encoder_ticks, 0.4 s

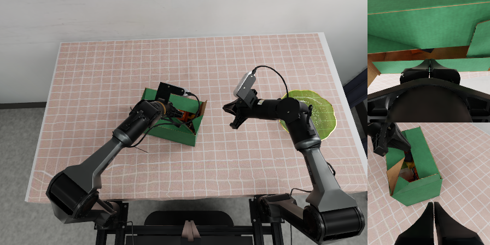R joints 6 74 -66 39 58 -63, 305 -142 249, 38 58 -72, 83 -56 -1, 0. L joints -36 94 -77 9 46 -18, 353 57 183, 49 -21 -85, 40 92 0, 0. Camera -6 1 915, 37 0 -93, -4 -100 -2
2122,2895,1302,2490,2708,1336,0,1635,3113,1169,2147,2573,1839,0

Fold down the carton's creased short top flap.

2122,2895,1302,2490,2708,1336,0,1524,2926,1312,2272,2552,1664,0
